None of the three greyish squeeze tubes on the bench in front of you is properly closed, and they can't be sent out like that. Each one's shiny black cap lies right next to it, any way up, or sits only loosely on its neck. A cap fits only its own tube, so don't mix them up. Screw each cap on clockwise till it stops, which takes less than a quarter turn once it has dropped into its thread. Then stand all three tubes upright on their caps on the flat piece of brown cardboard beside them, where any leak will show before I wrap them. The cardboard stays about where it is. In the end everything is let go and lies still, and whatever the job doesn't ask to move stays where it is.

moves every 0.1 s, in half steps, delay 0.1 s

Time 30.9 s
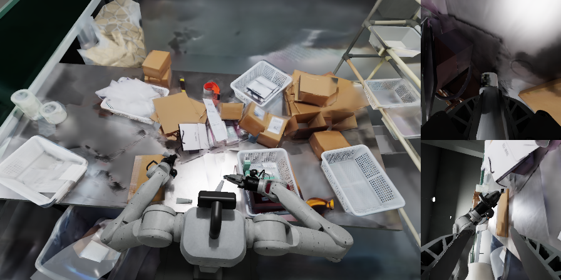C557 R525776374408520533524597506059e623732288 L444805421510562578429559462021e405758297

L382520501504504550490e489488485
L387516497502504548490e489488485
L399516492497506542490e489488487
L407514489495506539490e491488487
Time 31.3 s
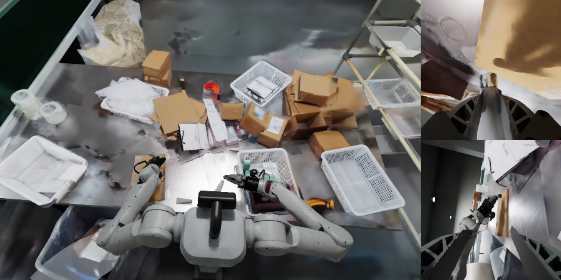C557 R525776374408520533524597506059e623732288 L420809421491560580411530467021e403756294

L417512488495506535490e491490489
L433510487496504528490e493490490
L445508488496502524490e493492492
L461506491495502516490e496494494
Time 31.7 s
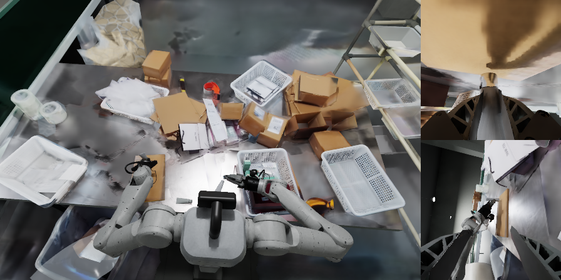C557 R525776374408520533524597506059e623732288 L402811419478558578405504470021e401754292

L478504496497502508490e498496496
L492502499e500498498
hold
hold
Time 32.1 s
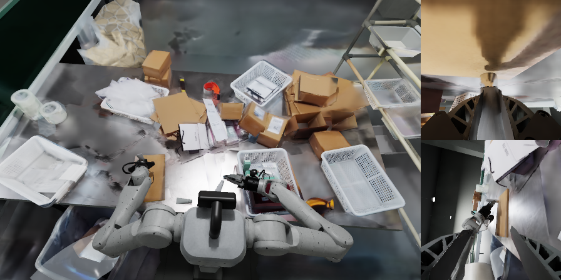C557 R525776374408520533524597506059e623732288 L399811418476558578404500471021e401753292

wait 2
L500502498
L500506498
L500506500
L502506500
L504506502
L502506502
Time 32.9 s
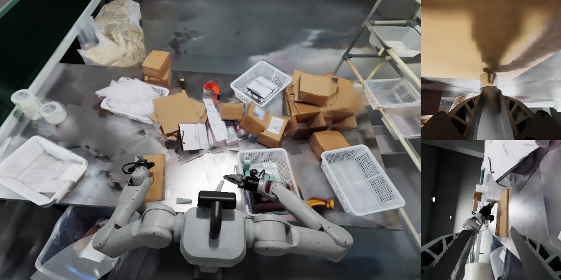C557 R525776374408520533524597506059e623732288 L399812418476559577404500470021e401753292

L502506502
L502504502
L504504502
L504504502
